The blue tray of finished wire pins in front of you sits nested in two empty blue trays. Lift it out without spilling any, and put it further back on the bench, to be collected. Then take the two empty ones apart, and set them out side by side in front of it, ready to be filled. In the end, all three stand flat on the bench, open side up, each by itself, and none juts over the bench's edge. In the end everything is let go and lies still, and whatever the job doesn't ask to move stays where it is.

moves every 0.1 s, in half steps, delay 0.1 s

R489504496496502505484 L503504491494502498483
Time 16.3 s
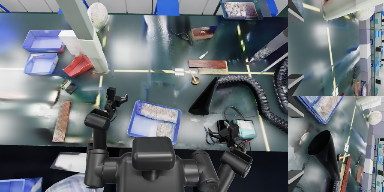C570 R616756296471558576593499536106e584740187 L460756349519556581598497479106e436755238

R479508493490504509484 L506508481491502497483
R471510492490504511487 L506504481491502495487
R470508494490504509500e514482484 L507506479491502495500
R476508496493504508500e517478481 L503504486493502496500e488496504
R478510490491502508483 L503504486493502496483e466492507
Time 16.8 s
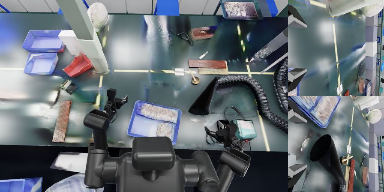C570 R611758295470560574594508532090e584738185 L462758344523562575597492477090e437755239

R475510492489504509483 L495508484491500497483
R473508493490504509488 L496510482489500496488
R470508494490502509500 L500512481489502496500
R476508496493502508500e513490494 L498510487490502499500
R477504499493504508483e513490494 L499508485491502497483e473490504
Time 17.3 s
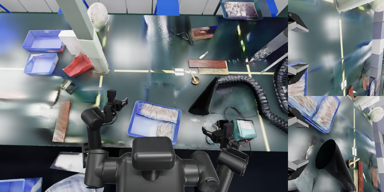C570 R605761292467564569594519528074e586737184 L464760339527567569596486476073e430753240

R478510490489504509483 L501510484491502497483
R475508492490504509488 L500514481489500496488
R472508495490504509500 L503512478489502496500e477492499
R476506496493504508500 L501508485492502497500e465488497
R476504496493504508483 L501512484491502497483
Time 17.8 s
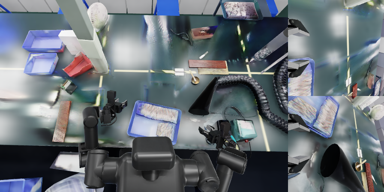C570 R599763290464567565593529522057e587737185 L465762334531572562595480476057e425752240

R475508494492504510483e508500503 L506514477489502496483
R472508497492504510489e509500503 L506514477489502496488e454480493
R478510490489504509500 L508514477489504496500e439472492
R483504494491504508500 L503514480490504499500
R480504497493504508482 L505514480490502499483
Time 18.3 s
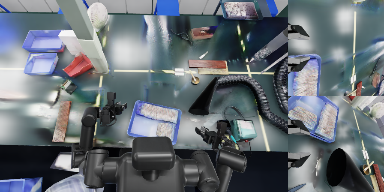C570 R593765289461569560591538515041e588738187 L466764329535576555594475475040e416747239

R474506495492504510483 L505512479489502496483e457474496
R472508495492504510489e520490498 L506514477487504495489e449468495
R477508494490506509500 L502516475488504498500
R492508491490506505500 L504512482491502497500
R492510491489506507500 L504510482491502497500e473480497
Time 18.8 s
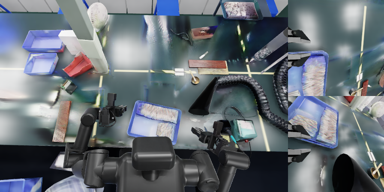C570 R586767288457570557588547509024e590738188 L468767324539579547592469476024e409743238

R482510492490504509500 L505512479489502496500e469476498
R480512491490504509500 L506514475488504498500
R474512489488506511500e513490494 L506514475489504496500
R480510491490504509500e518482489 L504510482491502497500
R484512492491502508500 L503510484491502497500
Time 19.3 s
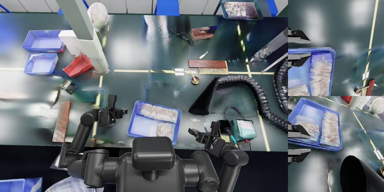C570 R580768286453571553584554501024e594736187 L469769318543582539590463476024e404739237

R480512491491504508500 L504510482491502497500
R479510493490504509500e525470481 L504510482492502497500e485486499
R479508493493504508500e536458476 L503510484492502497500e484486499
R481512487490500505500 L503508484492502499500
R480510489492500506500 L505506487492502497500
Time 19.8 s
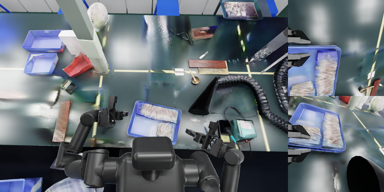C570 R576770285450571550580560495024e599730184 L471771314546583532589459478024e402737237

R489508494494502504500 L503506491
R489506494496502505500e528464486 L501506492496500499500
R489504496496502505500e534458486 L501506490494500498500
R485508489492500504500 L501504490494502498500
R488506492494500504500 L501506492
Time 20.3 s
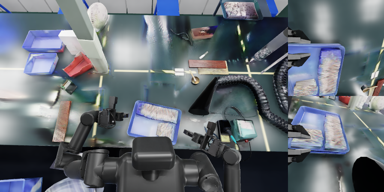C570 R573771284448571548577563491024e603725182 L472772312548583527588457479024e401737237

R491506495496502505500 L500504494496500499500
R492504497 L503504492
R491504497497502503500e511488498 L500506494496500501500
R491504497e513486498 L503504492496502501500
R490504492495500502500 L502502494496502499500
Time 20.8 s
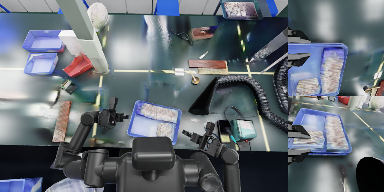C570 R571772283447571547575565488024e604723182 L472773310549584524587455480024e401736237

R491504495 L499504496
R492504497497500503500 L499504496496500499500
R492504497497502503500 L500504494
R492504497497502503500 L500504494496500499500
R492504497497502503500 L502504494
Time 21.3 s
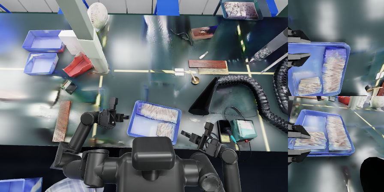C570 R569773282446571545574566486024e606722182 L473774308550584522586454480024e400736237

R493504496497502503500 L502504494496500499500
R495502496 L501502496
hold
hold
hold
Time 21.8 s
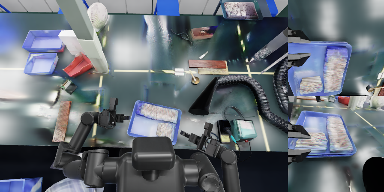C570 R568773282445570545573567484024e605722182 L473774307551584520586452481024e401736237

hold
R501508509499502496500 L502508507502500501500
R502516520501504492500 L504516512504498499500
R500518523503502491500 L508518513505498498500
R500516523505504491500 L508518513505498498500
R500514523505504491500 L506516515505498498500
R499514523503504492500 L506514513505498498500
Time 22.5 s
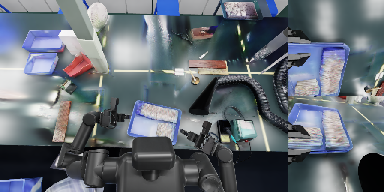C570 R569778286452574547577561482024e604725183 L474778311551583524586453480024e404739236

R500514523503504492500 L506514513504496499500
R501514522503502492500 L507514511504496499500e504504495
R500512519503502492500 L507514511505498498500e501502496
R501510517504504493500 L506514508
R499508515504502495500 L506510506503500499500
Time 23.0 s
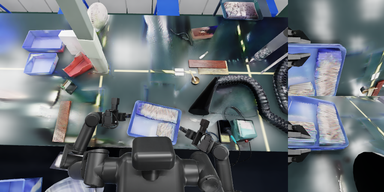C570 R569782291459576550581556481024e602729186 L475782314551581529586453480024e406741235

R498506512501502496500 L506508506
R500506513502502494500 L504508506503498499500
R501506511 L504508506
R499506510503502497500 L505508504503498499500
R501506511 L504506506
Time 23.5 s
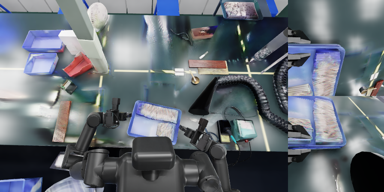C570 R570784294464577552583553480024e601731187 L476784316551580531586453480024e408742234

R497504509501500496500 L505506504503500499500
R501504511 L504504506
R501504509501502496500 L503504503
R504504508 L503506503503498499500
R500502506 L502506505
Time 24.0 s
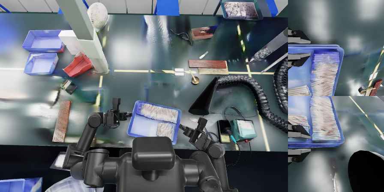C570 R570785296467578554584550479024e600733188 L477786317551579533586453479024e409743234

R499504508501500496500 L506504502
R501504509 L504502506
R499502508503502499500 L502504505
R502504507503502497500 L502504505503498499500
R498504506 L503504503
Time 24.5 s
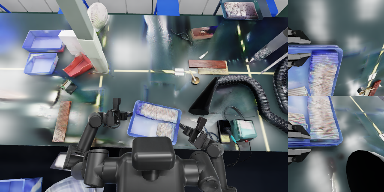C570 R570786297469578555585548479024e599734189 L477787318551579534586453480024e410744234

R498502506501500498500 L506504502
R499502508 L505504504
R500502506 L504502501
hold
hold
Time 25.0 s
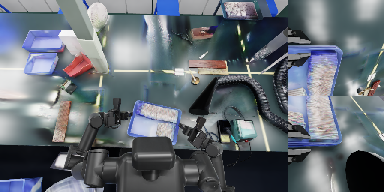C570 R570787298470578555585548479024e598735189 L478788319551578535586453480024e410744233

hold
R499502502 L504502501503500499500
R497506503 L504506501
R495506502 L505506498
R495506502 L505506498
R495506502 L505506498
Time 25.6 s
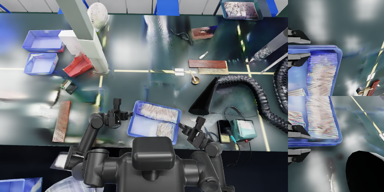C570 R569788299470578555586547479024e598735190 L478789319552578536586453479024e411745233

R495506502 L505508498
R496504501 L505506498
R496504501 L505506498
R496506501 L504508499
R496508501 L503510497
